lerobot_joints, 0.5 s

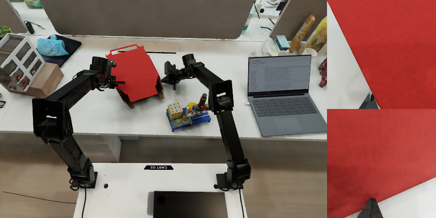R joints 16 154 128 -33 -56 -57, 530 -2 26, 4 88 -47, 100 -3 3, 0. L joints -8 97 70 -27 -1 -2, 441 248 111, 57 -7 -82, -10 -99 1, 0. Camera -177 4 869, 53 -1 -85, 0 -100 2
{"right_j1.pos": 16.1, "right_j2.pos": 153.5, "right_j3.pos": 128.4, "right_j4.pos": -32.6, "right_j5.pos": -56.4, "right_j6.pos": -56.9, "right_grip.pos": 0, "left_j1.pos": -7.6, "left_j2.pos": 97.3, "left_j3.pos": 70.5, "left_j4.pos": -26.7, "left_j5.pos": -1.2, "left_j6.pos": -1.7, "left_grip.pos": 0}

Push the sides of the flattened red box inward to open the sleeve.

{"right_j1.pos": 17.0, "right_j2.pos": 154.2, "right_j3.pos": 127.5, "right_j4.pos": -32.8, "right_j5.pos": -56.3, "right_j6.pos": -57.2, "right_grip.pos": 0, "left_j1.pos": -7.6, "left_j2.pos": 97.5, "left_j3.pos": 70.8, "left_j4.pos": -27.1, "left_j5.pos": -2.1, "left_j6.pos": -1.7, "left_grip.pos": 0}
